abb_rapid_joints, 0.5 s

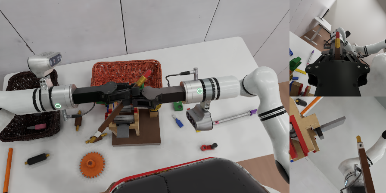R joints 23 111 -85 -80 -69 -78 -38, 325 35 360, 7 100 0, -75 5 66, 12. L joints -39 -92 101 53 -141 -87 53, 339 17 379, -9 -100 0, -74 7 66, 23. Camera 112 38 792, 44 -10 -89, -21 -98 0
T_ROB_R: MoveAbsJ [23.2,111.5,-85.5,-80.1,-68.7,-77.8,-38.3], vmax, fine, tool0;
T_ROB_R: g_MoveTo 12.0;
T_ROB_L: MoveAbsJ [-38.8,-91.8,101.0,52.7,-140.8,-87.2,52.8], vmax, fine, tool0;
T_ROB_L: g_MoveTo 22.7;

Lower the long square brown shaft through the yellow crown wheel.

T_ROB_R: g_MoveTo 0.0;
T_ROB_L: MoveAbsJ [-43.8,-87.9,99.2,38.9,-142.8,-97.5,55.1], vmax, fine, tool0;
T_ROB_L: g_MoveTo 22.6;
